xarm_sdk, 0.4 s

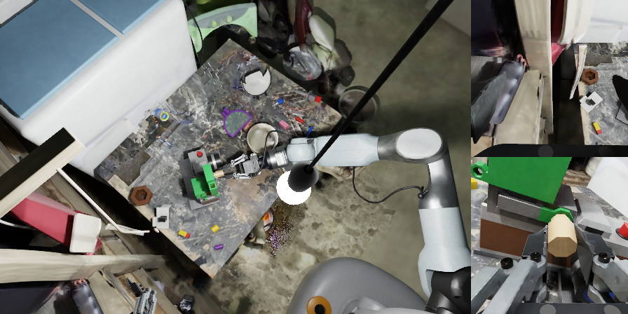R 684 -195 90, 70 67 -24, 71 -62 33, 23. L 659 217 439, 82 -11 -56, -15 -99 -1, 92. Camera 483 17 1099, 17 -28 -94, -85 -53 0
right.set_servo_cartesian([684.2, -194.7, 89.8, 125.3, -65.8, 100.9])
right.set_gripper_position(209)
left.set_servo_cartesian([659.3, 216.6, 439.4, -178.7, -55.7, -9.4])
left.set_gripper_position(850)

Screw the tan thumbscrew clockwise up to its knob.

right.set_servo_cartesian([686.1, -195.2, 90.2, 171.7, -75.4, 57.1])
right.set_gripper_position(108)
